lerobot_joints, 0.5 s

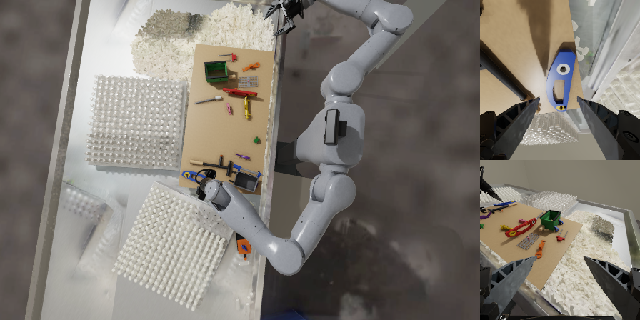R joints -3 40 -3 -99 61 9 62, 267 -502 218, 73 39 -56, 50 -87 5, 82. L joints 159 32 -146 -101 60 -39 -25, 521 219 116, 48 -16 -87, 31 95 0, 63. Camera 334 175 1167, 1 -7 -100, -99 -10 0
{"right_j1.pos": -3.4, "right_j2.pos": 39.8, "right_j3.pos": -2.7, "right_j4.pos": -98.5, "right_j5.pos": 60.7, "right_j6.pos": 8.8, "right_j7.pos": 61.7, "right_grip.pos": 99, "left_j1.pos": 158.9, "left_j2.pos": 32.0, "left_j3.pos": -145.9, "left_j4.pos": -101.2, "left_j5.pos": 59.5, "left_j6.pos": -38.7, "left_j7.pos": -24.9, "left_grip.pos": 77}

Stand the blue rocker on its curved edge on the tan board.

{"right_j1.pos": -3.4, "right_j2.pos": 39.8, "right_j3.pos": -2.7, "right_j4.pos": -98.5, "right_j5.pos": 60.7, "right_j6.pos": 8.8, "right_j7.pos": 61.7, "right_grip.pos": 99, "left_j1.pos": 159.2, "left_j2.pos": 36.4, "left_j3.pos": -141.4, "left_j4.pos": -97.6, "left_j5.pos": 59.7, "left_j6.pos": -34.6, "left_j7.pos": -21.7, "left_grip.pos": 76}
